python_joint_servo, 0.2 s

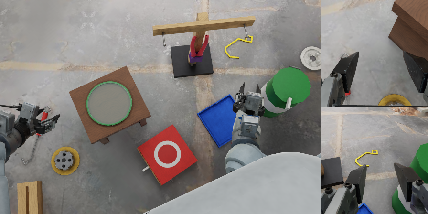R joints -102 64 9 116 27 2 64, 287 -359 249, 68 -57 -46, -58 -80 15, 40. L joints 58 -46 -14 -84 -12 33 44, 484 277 183, 41 -44 -80, -68 -73 6, 60. Camera 123 30 1200, 22 -10 -97, -40 -92 0
right.servo_j([-1.776, 1.110, 0.149, 2.026, 0.472, 0.032, 1.125])
right.gripper.move(0.040)
left.servo_j([1.013, -0.803, -0.251, -1.463, -0.214, 0.571, 0.769])
left.gripper.move(0.060)

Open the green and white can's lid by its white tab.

right.servo_j([-1.873, 1.074, 0.219, 2.133, 0.560, 0.008, 1.137])
left.servo_j([0.955, -0.784, -0.180, -1.383, -0.205, 0.584, 0.757])
